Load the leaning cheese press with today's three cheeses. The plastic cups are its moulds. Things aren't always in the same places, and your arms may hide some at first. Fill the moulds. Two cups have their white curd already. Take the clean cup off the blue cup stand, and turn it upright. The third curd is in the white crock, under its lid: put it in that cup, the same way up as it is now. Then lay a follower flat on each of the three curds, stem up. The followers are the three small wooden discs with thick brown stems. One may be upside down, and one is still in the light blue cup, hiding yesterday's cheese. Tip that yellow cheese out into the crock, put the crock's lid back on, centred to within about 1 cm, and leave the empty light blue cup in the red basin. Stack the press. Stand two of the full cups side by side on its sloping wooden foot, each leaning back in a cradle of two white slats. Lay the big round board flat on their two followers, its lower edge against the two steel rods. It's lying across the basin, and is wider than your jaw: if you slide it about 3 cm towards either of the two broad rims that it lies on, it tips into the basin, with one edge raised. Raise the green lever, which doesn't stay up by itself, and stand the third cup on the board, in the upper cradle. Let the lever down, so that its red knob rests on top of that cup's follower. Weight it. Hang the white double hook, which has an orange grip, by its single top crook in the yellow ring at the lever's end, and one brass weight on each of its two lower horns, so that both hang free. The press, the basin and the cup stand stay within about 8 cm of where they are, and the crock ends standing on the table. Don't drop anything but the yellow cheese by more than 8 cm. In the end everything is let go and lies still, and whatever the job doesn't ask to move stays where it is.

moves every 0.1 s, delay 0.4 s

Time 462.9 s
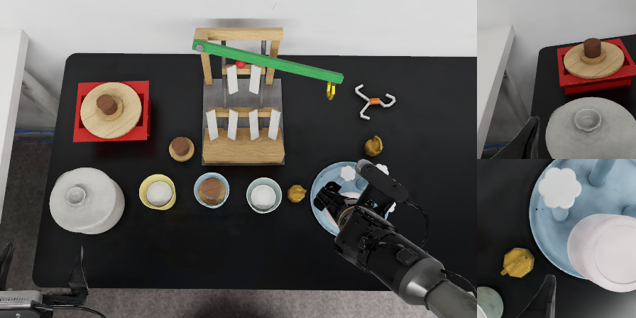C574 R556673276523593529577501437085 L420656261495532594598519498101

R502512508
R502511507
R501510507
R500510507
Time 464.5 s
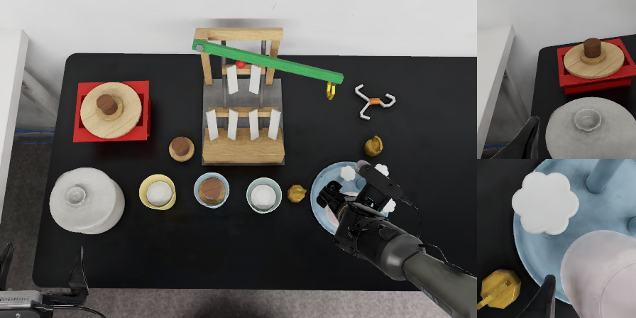C574 R561686279525593528576499436085 L420656261495532594598519498101

R498500503
R498500502
R499500501
hold
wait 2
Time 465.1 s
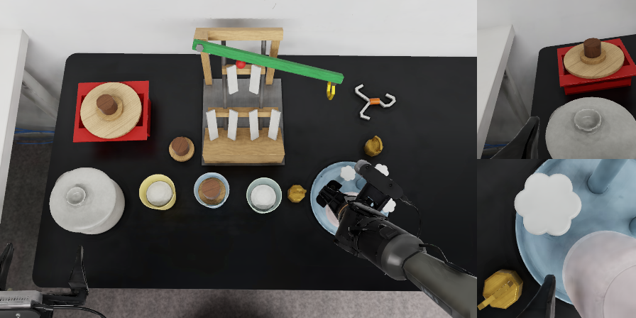C574 R560686279524593529577500436085 L420656261495532594598519498101

R500500500500500500464 L504492500495500494500
R499500501500500500464 L508484500490499487500
R500500500500500500478 L513481501486499482500
R500500500500500500489 L517482502484499478500
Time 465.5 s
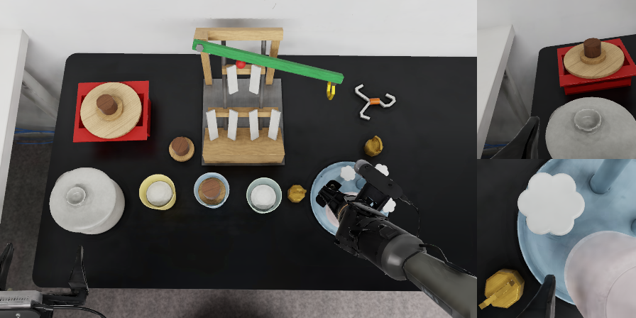C574 R560686279523593529577500436085 L420656261495532594598519498101

R499500500500500500489 L520486504484499478500
R500500500500500500489 L522486505483499477500
R499500501 L525486506484500477500
L527485507484500477500
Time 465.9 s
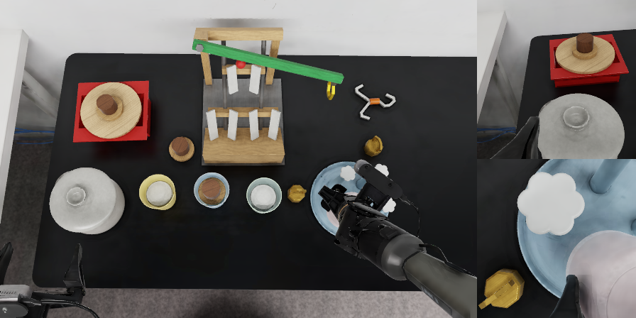C574 R560686279523593529577500436061 L422652261499542591600508498101

R499485500 L528485508484501478500
R500470500 L529485509484501478500
R500471501 L522489506489501484500
R500466501 L523488507489501484500
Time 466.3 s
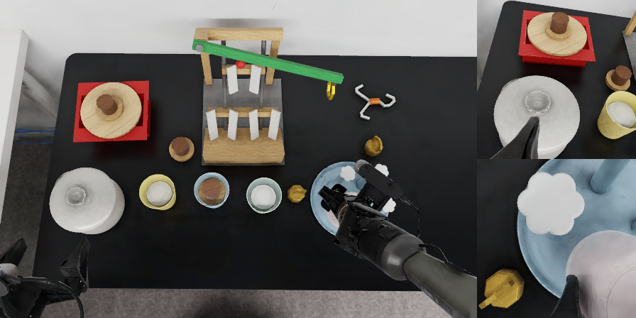C574 R560686279523593529577500436061 L427648262508555583599487499101

R500461501 L526485510488501482500
R500467500 L521488508490501485500
R499465499 L524486509491502484500
R498461498500501501490 L528484511490503483500
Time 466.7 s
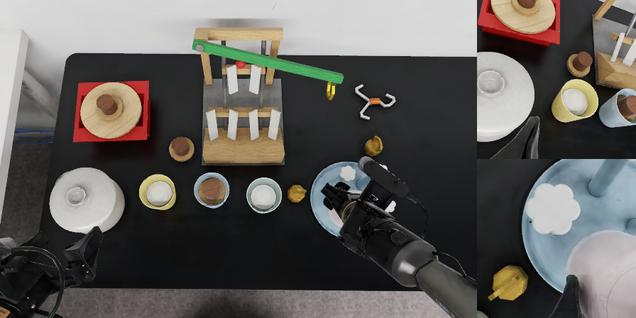C574 R560680279523593529577501436061 L436643264523565573594465502101

R498467499 L523486509491502486500
R493465496502502506490 L525484511490502485500
R488462494504503509490 L530483512488503482500
R489468495504502508490 L526486510491503485500
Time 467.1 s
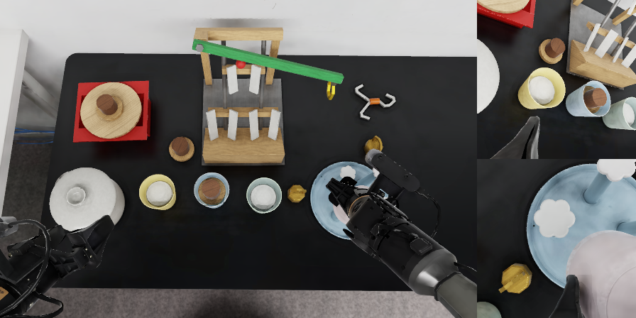C574 R560670279523593529577501436061 L443639267534568565586450506101

R486470493505503512490 L529484511490504484500
R482471490506504516490 L533482514489505482500
R484476492506503514490 L528485511491504486500
R483478493506504515490 L530485511490504485500
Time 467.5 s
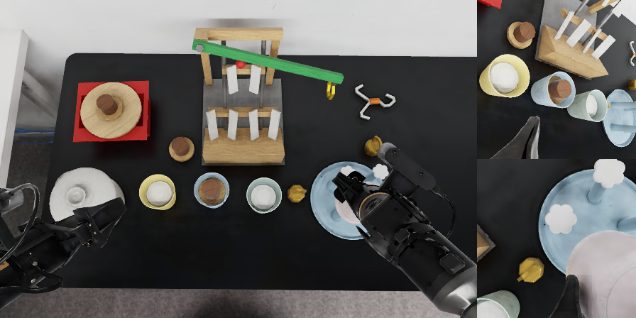C574 R559661279520593531575506434061 L450634271544568559579440511101

R483479493507504517490 L534485513488505483500
R485482494506504515490 L530485511490505485500
R484484496506503516490 L533485511490505485500
R484486497507503517490 L537485512489506484500
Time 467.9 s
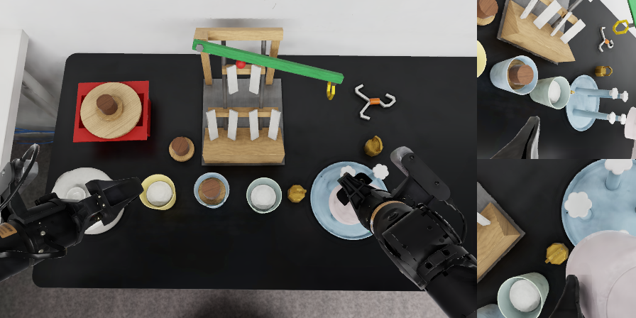C574 R555652276508593536570521432061 L459630276558565549568428516101

R485487498507503516490 L534486510491505485500
R485487500507503516490 L537488509490506485500
R485487502508503517490 L540488509489507485500
R485488503508503516490 L540489508490507486500
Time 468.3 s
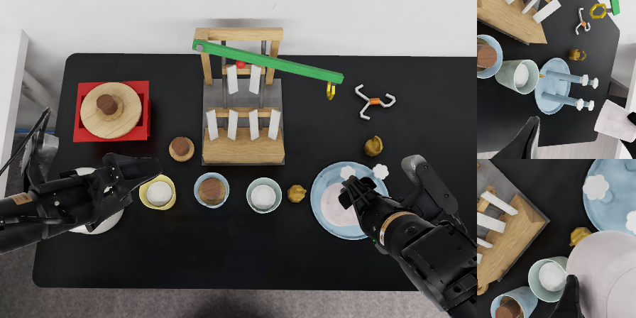C574 R551648274495591542562535430061 L469626280569560540557421521101

R485488504509503516490 L543492505490507487500
R486487505509503516490 L546494503490508488500
R486487506509503517490 L548495502490508488500
R489488505507502512490 L534496502493505491500
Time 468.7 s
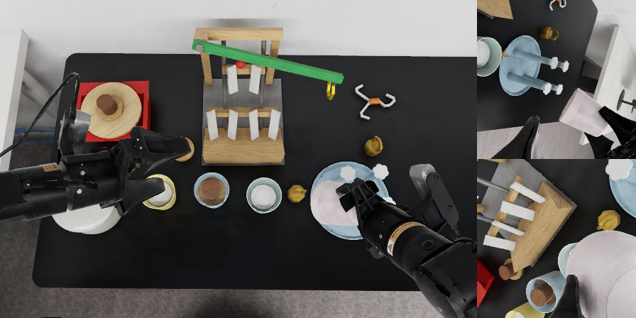C574 R547646273483586548552549430061 L480623285579553531546415527101

R489488505508502511490 L533499498494505493500
R489488506508502512490 L537502496495505494500
R487487506509503514490 L544504494494507494500
R488487505508502512490 L535503496495505495500
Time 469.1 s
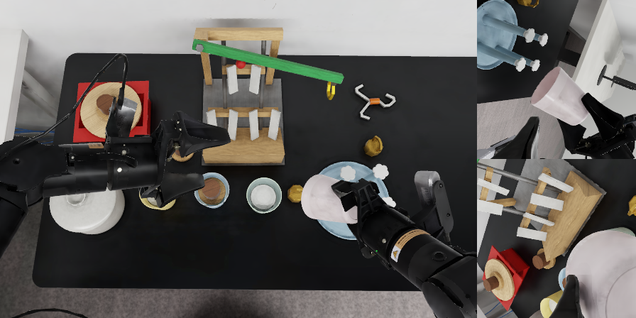C574 R543644274472579555541561432061 L493622286587546519538414533101

R488485507510503515490 L520500498497503496500
R486482508512504518490 L509498500499501497500
R484479509514505522490 L505496501
R484477509515506523490 L504496500
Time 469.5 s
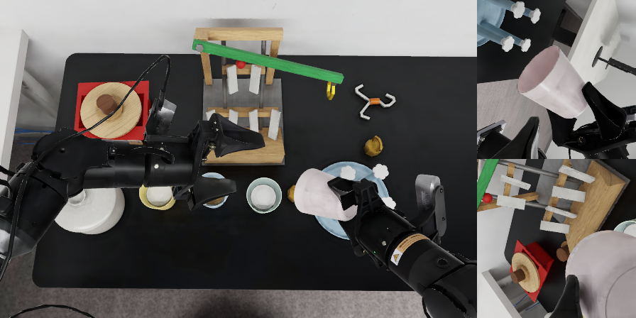C574 R540643276466572561531570435061 L505624284590542510536414536101

R486476507515506523490 L504497500
R487475506515507523490 L504497500
R489474504514506523490 L504497500
R491475502512506522490 L504497500
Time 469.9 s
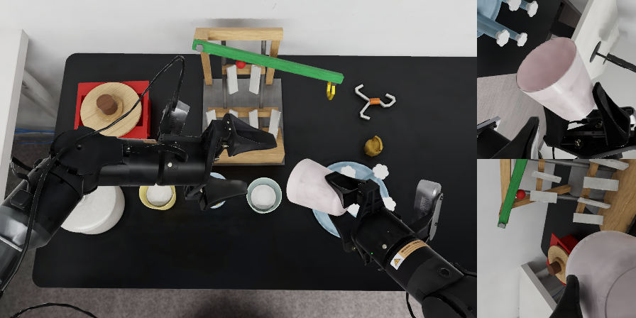C574 R536641278458558569514580442061 L508624284591541509535414538101

R493478501510505518490 L504497500
R494480500508503514490 L504497500
R494482500506502512490 L503497500
R494484499505502511490 L502498500
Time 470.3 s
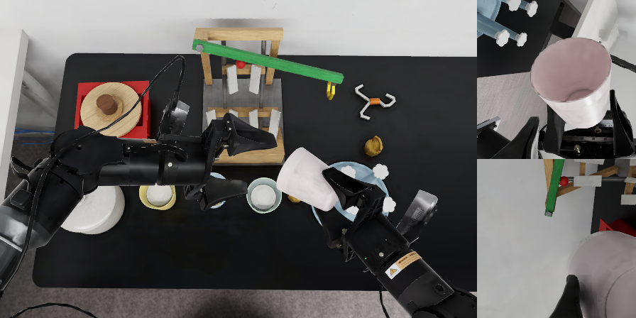C574 R532636279452538579491588452061 L508624284591541509535414538101

R493485499505501511490
R494486500505502511490
R495488501504501508490
R497490501503501505490
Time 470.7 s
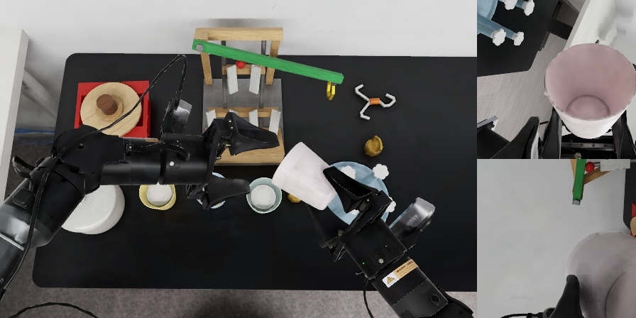C574 R529633279450526583477588459061 L508624284591540509534414537101

R499493501502501503490
R499495501
R499495501
R499495501
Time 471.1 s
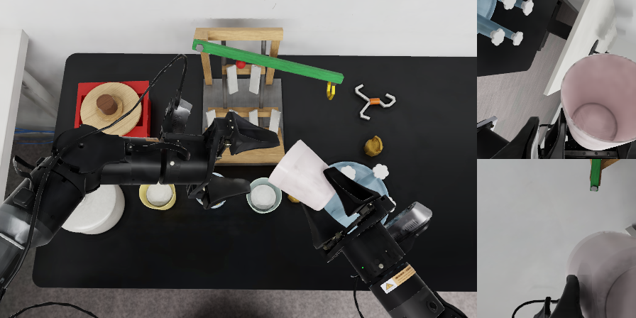C574 R528629279449518584468587462061 L509624284591540509534414537101

R499496501
R499496501
R499496501
R499495501
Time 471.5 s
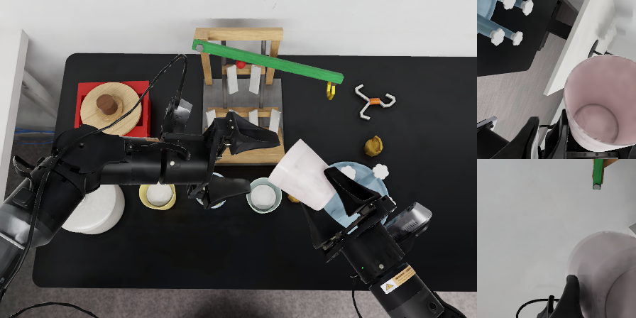C574 R527629279449517584467586463061 L509624284591540509534414537101

R499495501
R499495501
R499495501
R499495501
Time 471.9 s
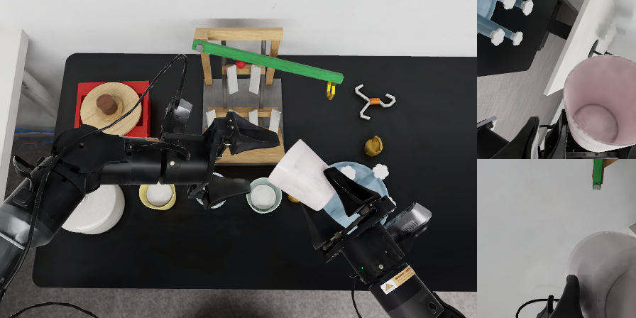C574 R527629279449517584467586463061 L509624284591540509534414537101

R499495501
R500496501
R500496501
R500496501
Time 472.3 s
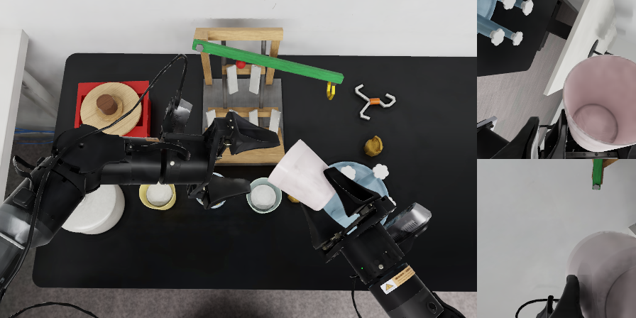C574 R527629278449517584467587463061 L509624284591540509534414537101

R499496501
R499496501
R500496501
R500496501
R500496501
R499496501
R499496501
R499496501
R500496501 L509503499
R500496501 L518506499
R500496501 L516505501
R499497501 L516505503
R499497501 L515505504
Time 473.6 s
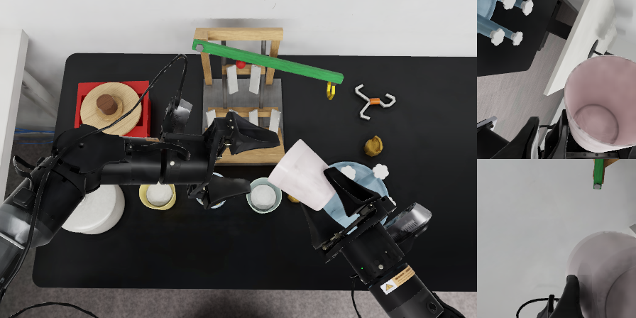C574 R527629279449517585466587463061 L509624284591540508534414537101

R500496501 L514504503
R500497501 L512504504500497500500
R499497501 L510503504
R499497500 L509503504
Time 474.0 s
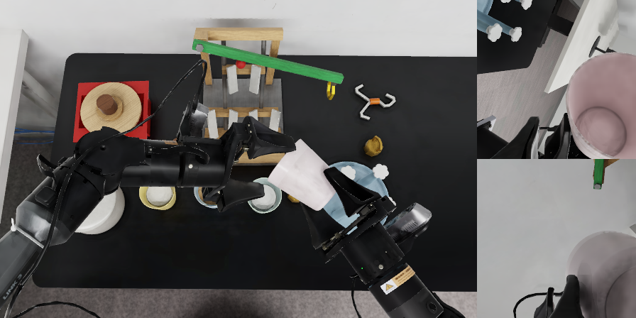C574 R527629279449516585466587463061 L515625283592540507534414537101

R499497501 L507503504
R500497501 L507502503
R500497501 L507502503
R500497501 L507502503
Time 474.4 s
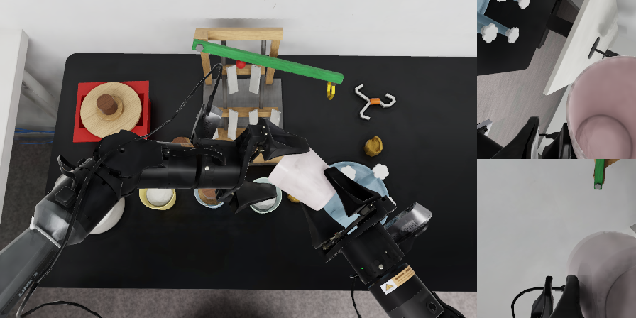C574 R527629279449516585466587463061 L519627283592539508534414537101

R499497501 L505502504501498500482
R499497500 L502502504501498500482
R499497500 L500501504501498500490
R500497501 L499501503
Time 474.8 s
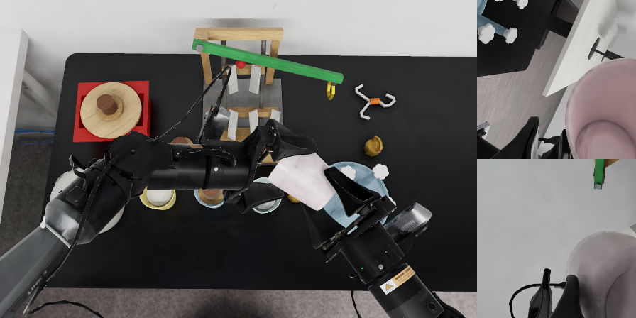C574 R527629279449516585466587463061 L522627283592539508534414537101

R500497501 L499501503
R500497501 L499501502
R500497501 L499501502500499501479
R500497501 L499501502500499501479
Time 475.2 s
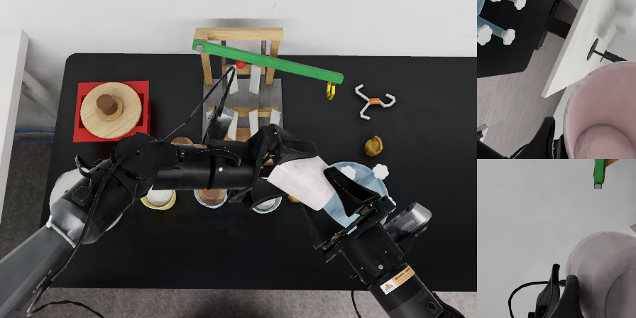C574 R527629279449516585466587463061 L523628283592539508533413537083

R499497500 L499501502500499501489
R499498500 L499501502500499501491
R499498500 L499501502500499501491
R499498500 L499501502500499501491
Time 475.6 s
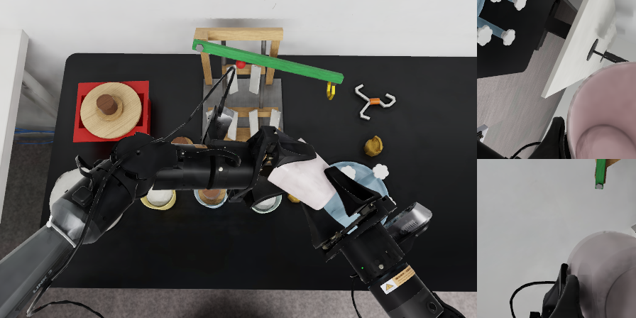C574 R527629279449516585466587464061 L523628283592539508533413537073

R499497500 L499501502
R499497500 L499501502
R499498501 L499501502
R499498501 L499500502
R499497501 L499500502
R499497500
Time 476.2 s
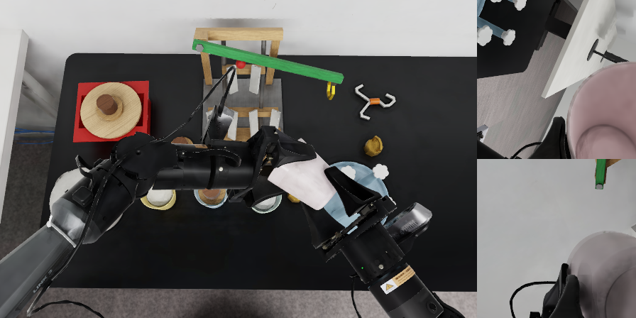C574 R527629279449516585466587463061 L523628283592539508534414537073

R499497500
R499497500
R499498500
R499498501
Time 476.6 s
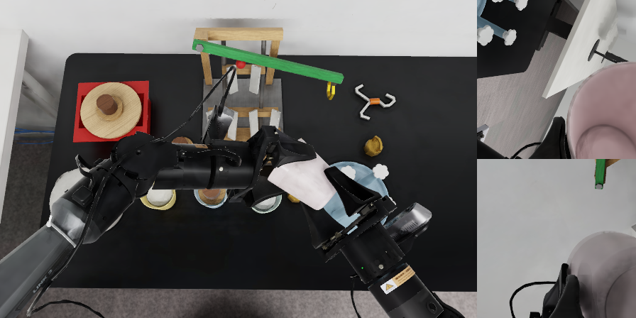C574 R527629279449516585466586463061 L523628283591540508534414538073

R499498501
R499498500
R499497500
R499497500
R499497501
R499498500
R499498501
R499497500
R499497500
R499497500
R499498501
R499498501
R500497501
R499497500
R499497500
R499497500501499499522
R499498500501499499522
R498498500501499500515
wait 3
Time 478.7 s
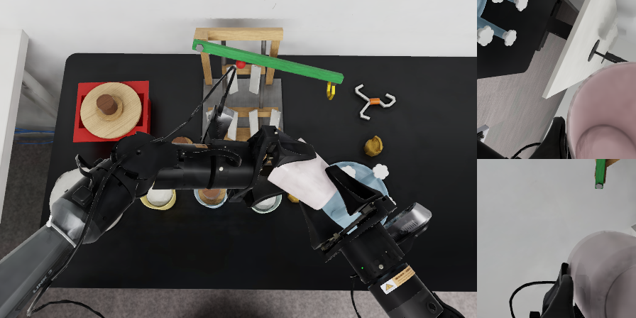C574 R527629279449516585466587463067 L523628284591540508534414537073

hold
hold
hold
R506497492
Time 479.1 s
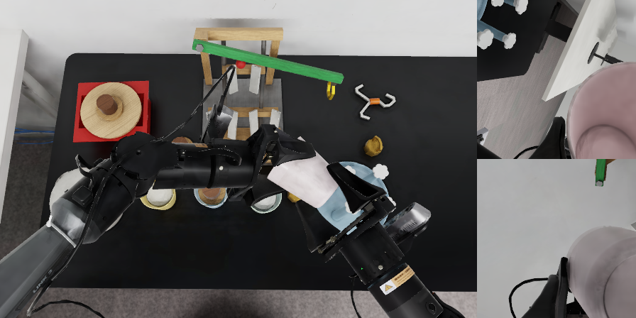C574 R527628278449515584466587464082 L522628284591540510534414537073

R511496483
R513499478498500499500 L492503498501500502490
R512504476497499498500 L483505496503500504490
R508504476497497497500 L478516493507500509490
R504503476498496497500 L476525492511500513490
R491495476501492498500 L478534492515500517490
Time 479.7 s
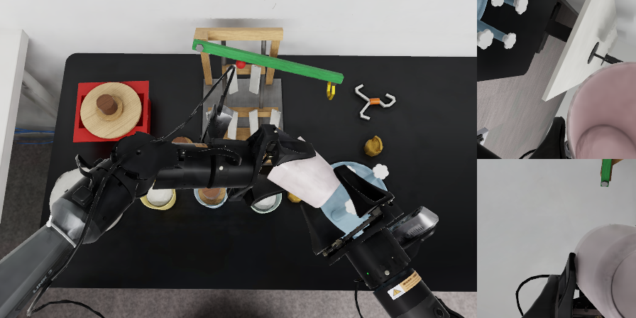C574 R529627277449514585466588466082 L522628284591540510534414537073

R482489477503489498500 L480538493518500518490
R474480481507486497500 L484535494518500517490
R469472484509485497500 L487531492517501515490
R471473487509486497500 L489524494515501512490
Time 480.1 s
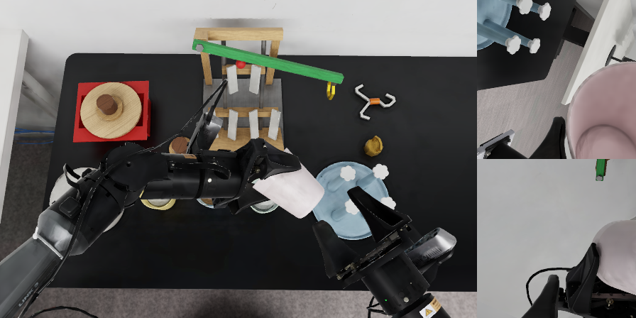C574 R531625269447514584467587464082 L516634281587548511543415531073

R468472489510485494500 L489524494515501512490
R466470490512483492500 L488526493517501513490
R473475492510486493500 L491521495514500511490
R478476496512488490500 L490523494515500512490
